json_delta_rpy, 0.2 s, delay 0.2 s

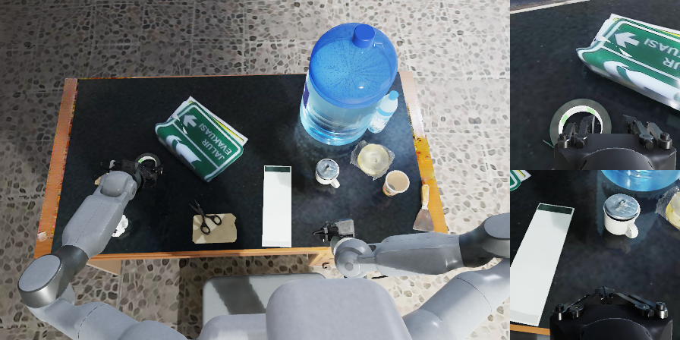R 373 -191 98, 51 5 -86, 12 -99 2, 0. L 616 387 47, 60 -17 -78, -26 -96 1, 43. Camera 71 51 1381, 36 -1 -93, -3 -100 0

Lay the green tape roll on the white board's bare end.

{"left": {"position": {"x": 2.0, "y": -0.8, "z": -8.5}, "rotation": {"roll": 0.2, "pitch": 0.3, "yaw": -0.2}, "grip": 0.00}}
